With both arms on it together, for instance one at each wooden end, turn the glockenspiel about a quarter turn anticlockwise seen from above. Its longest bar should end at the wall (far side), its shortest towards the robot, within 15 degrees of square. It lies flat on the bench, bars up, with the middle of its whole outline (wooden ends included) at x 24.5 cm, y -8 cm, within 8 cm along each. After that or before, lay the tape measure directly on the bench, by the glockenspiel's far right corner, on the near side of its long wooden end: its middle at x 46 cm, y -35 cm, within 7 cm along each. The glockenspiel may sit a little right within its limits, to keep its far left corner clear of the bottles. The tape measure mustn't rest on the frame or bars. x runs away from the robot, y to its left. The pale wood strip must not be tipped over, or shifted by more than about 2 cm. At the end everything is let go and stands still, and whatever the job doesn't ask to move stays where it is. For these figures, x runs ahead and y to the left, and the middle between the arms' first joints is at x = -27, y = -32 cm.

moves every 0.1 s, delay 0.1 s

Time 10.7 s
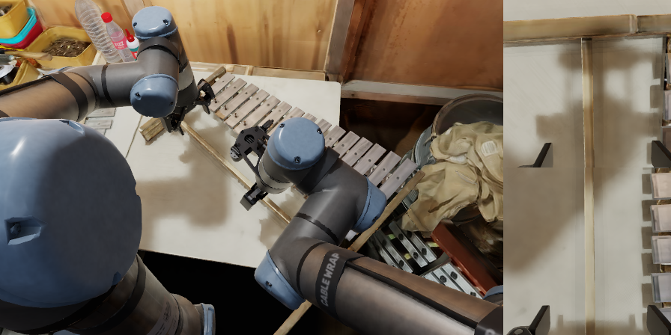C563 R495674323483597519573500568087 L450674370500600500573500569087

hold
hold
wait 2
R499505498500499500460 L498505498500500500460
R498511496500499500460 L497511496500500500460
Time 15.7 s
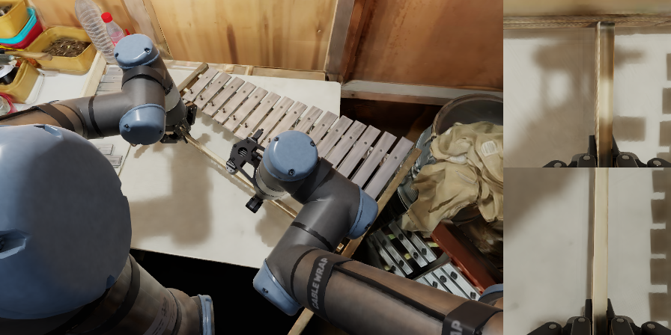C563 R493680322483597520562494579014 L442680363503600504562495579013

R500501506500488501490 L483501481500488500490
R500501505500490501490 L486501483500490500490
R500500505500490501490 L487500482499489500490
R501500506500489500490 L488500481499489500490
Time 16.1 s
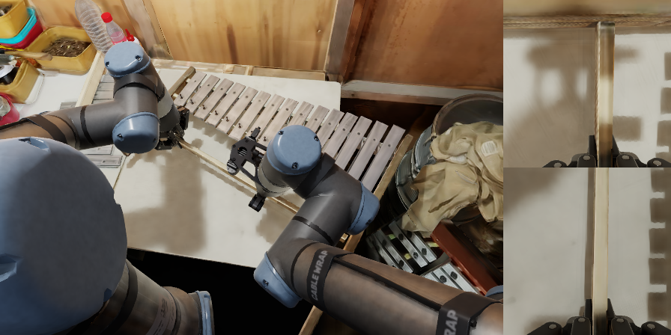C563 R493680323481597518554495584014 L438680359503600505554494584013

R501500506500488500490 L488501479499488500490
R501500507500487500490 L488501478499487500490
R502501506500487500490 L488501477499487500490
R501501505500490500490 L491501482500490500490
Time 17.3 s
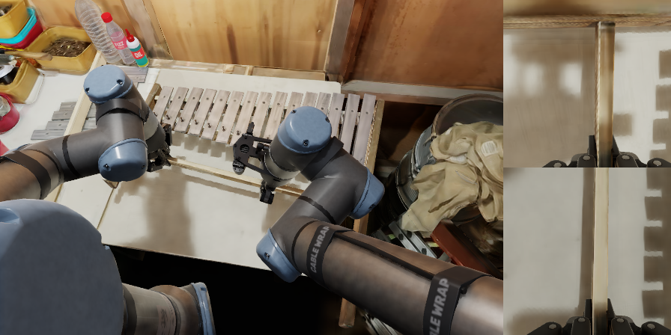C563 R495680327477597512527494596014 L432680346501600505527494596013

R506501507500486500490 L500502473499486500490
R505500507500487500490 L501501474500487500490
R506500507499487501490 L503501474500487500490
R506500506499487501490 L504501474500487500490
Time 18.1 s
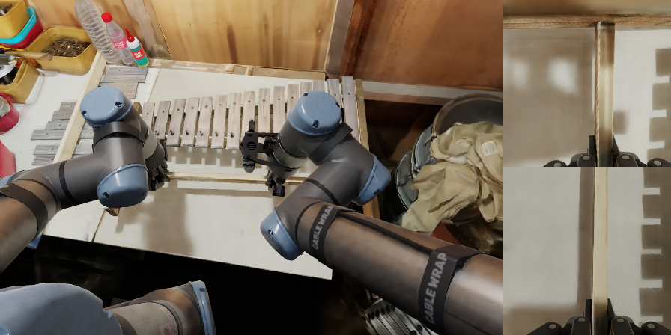C563 R498680330475597506506495600014 L432680334500600506505494600013

R505500505500489500490 L507502479499490499490
R505500505500489500490 L508502479499490499490
R506500506500489501490 L510501478500489499490
R507500506500488501490 L511501477500488500490
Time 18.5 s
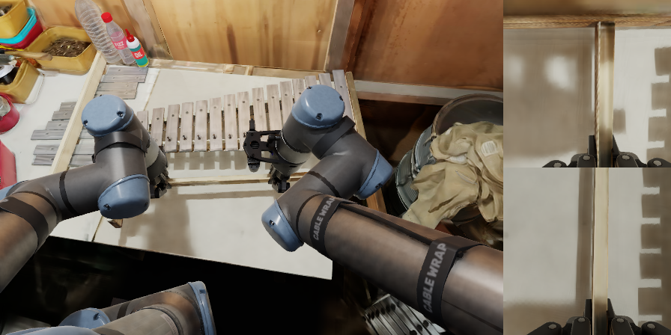C563 R499680331475597504496495600014 L433680329500600505496495600013

R507500506500488501490 L512501476500488500490
R506500505499490501490 L511501480499490500490
R505500505499490500490 L511501480499490500490
R505500506499489500490 L512501480499489500490
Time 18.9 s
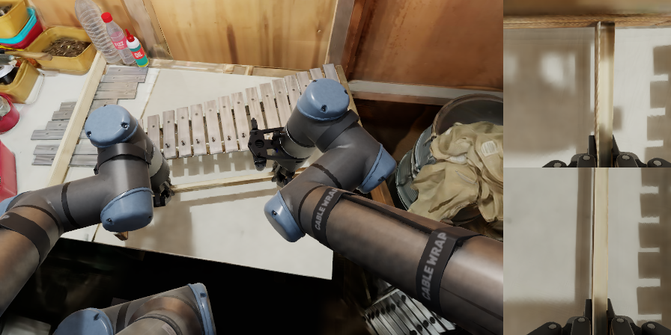C563 R501680333474597502486494599014 L436680324499600506487494599013

R505500506500489500490 L513502479499489500490
R505500507500488501490 L514502478500488500490
R505500507500487501490 L515502478500488500490
R504500506500489501490 L513501481500490500490
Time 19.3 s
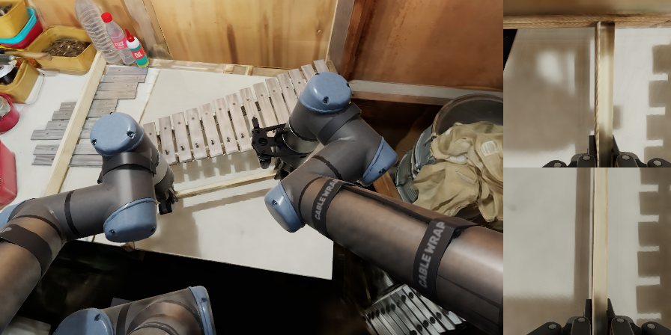C563 R503680334475597499478495597014 L438680320498600505477494597013

R503500506499489501490 L513501481499489499490
R503499506499489501490 L514501482499489499490
R503499507499488501490 L515501481499488499490
R503500508499487501490 L517501481500487500490
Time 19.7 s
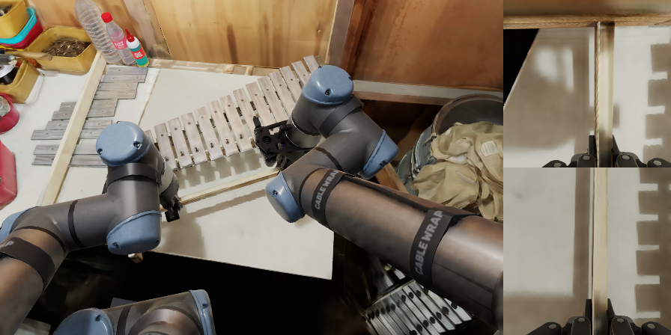C563 R504680336475597497469495595014 L441680316498600505468494595013

R503500508500487501490 L517501480500487500490
R502500506500490501490 L514501484500490500490
R500500507500489501490 L514501484500490500490
R500500508499489501490 L515501485499489500490
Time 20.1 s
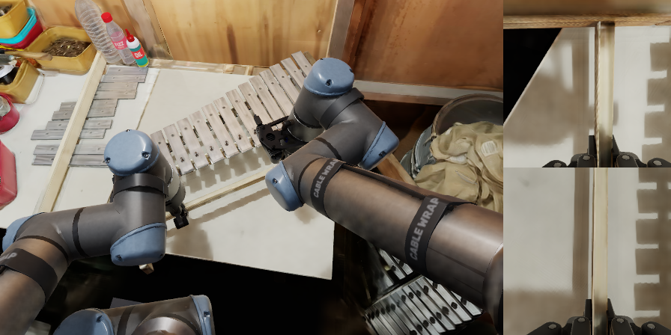C563 R506680338475597494458495591014 L445680311498600505458494591013

R499500510499487501490 L516501484499488500490
R499500510499486501490 L518501483499486500490
R498499509499487501490 L516501484500488500490
R497499511499486501490 L517501485500486500490
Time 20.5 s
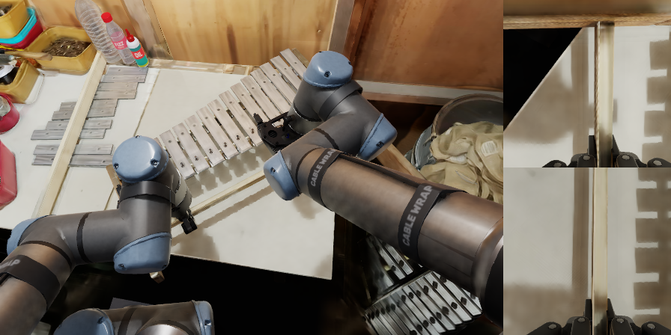C563 R506680341476597492449495586014 L449680307497600504449495586013

R495499513499485501490 L518501485500485500490
R494499515499484501490 L519500485500484500490
R493500514499484501490 L518500486500484500490
R491500515499484501490 L518500488500484500490
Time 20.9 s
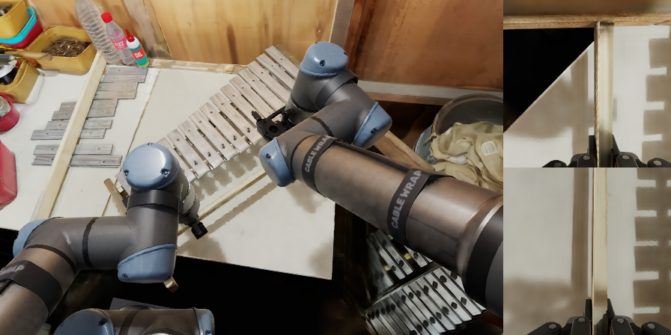C563 R506680344477597489440495580014 L453680304497600504440494580013

R489500516499484501490 L517500490500484500490
R487500517499483501490 L517500491500484500490
R486500517499483501490 L516500493500484500490
R485500517499484501490 L514500495500484500490
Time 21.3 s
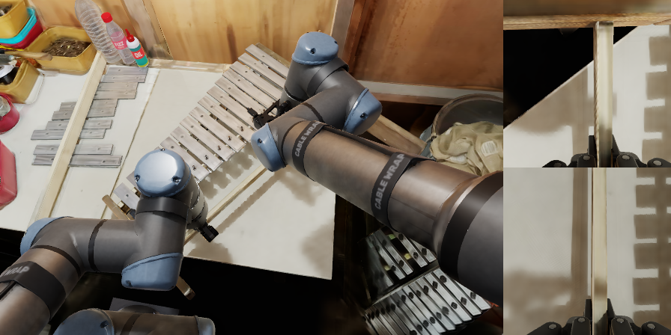C563 R504680348479597486430495571014 L457680302496600504430494571013

R484500517499485501490 L512500497500485500490
R483500517499486501490 L511500499500486500490
R482500517499486500490 L510500500500486500490
R482500516500486500490 L509500501500487500490
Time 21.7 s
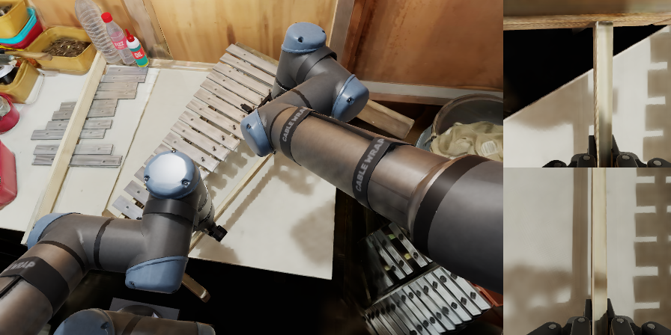C563 R500680353481597483421495560014 L460680301496600503420495560013

R481500516500487500490 L508500502500487500490
R481501515500487500490 L507500503500488500490
R481501515499488500490 L506500504500488500490
R481501515499488500490 L505500505500488500490
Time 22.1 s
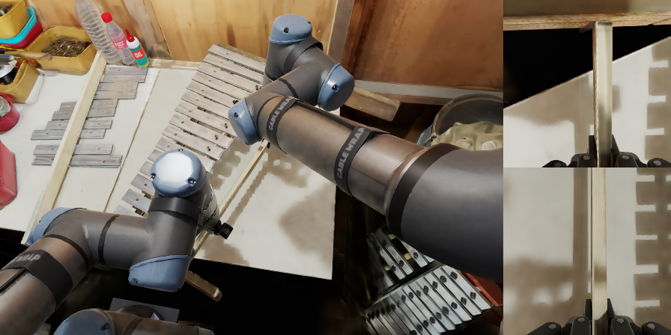C563 R497680357483597481415495553014 L462680301496600503415495552013

R481501515499488500490 L505499506500488500490
R481501514499489500490 L505499506500489500490
R481501514499489501490 L504499507500489500490
R481501514499489501490 L504500507500490500490
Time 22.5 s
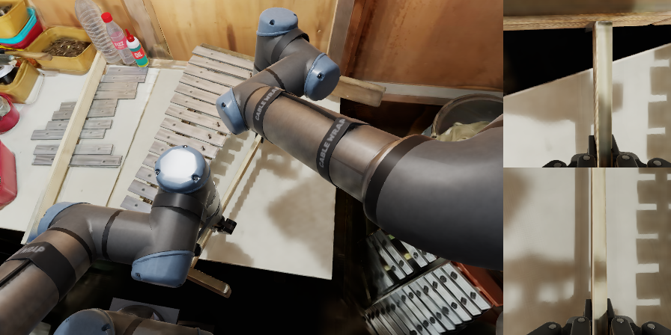C563 R492680361485597479410495544014 L463680302496600502410495544013

R480501514499489500490 L504500508500490500490
R480501514499489500490 L503500508500490501490
R480501514499490500490 L503500509500490501490
R480501513499490500490 L503500509500490501490
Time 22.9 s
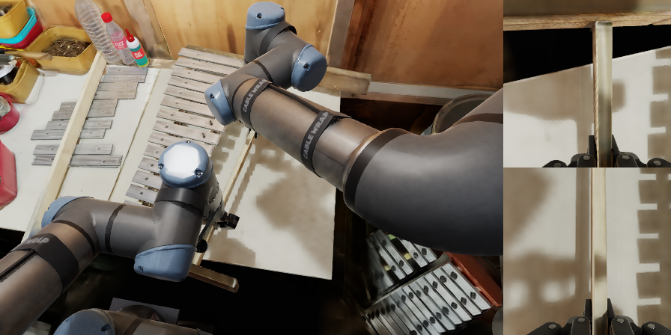C563 R488680366487597478406495535014 L464680303496600501406495535013

R481501512500491500490 L502500508501491501490
R482503511499491500490 L502501508500491500490
R483504510499492500490 L501502508500492500490
R485505509499493499490 L501503508500493499490
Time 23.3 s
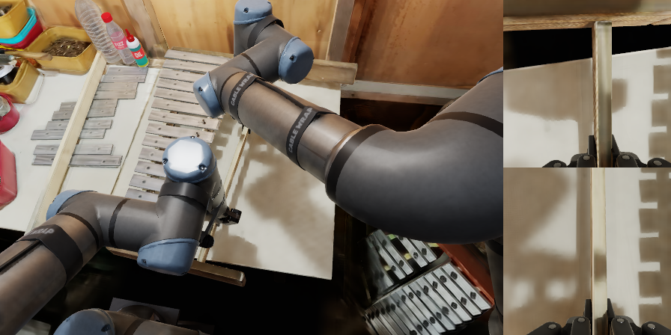C563 R484680369488597477404495528014 L465680305495600501404495528013

R486506508499493499490 L501504507500493499490
R487506507499494499490 L501504507500494499490
R488506506499494499490 L501504507500494499490
R489505506499495499490 L500504506500495499490
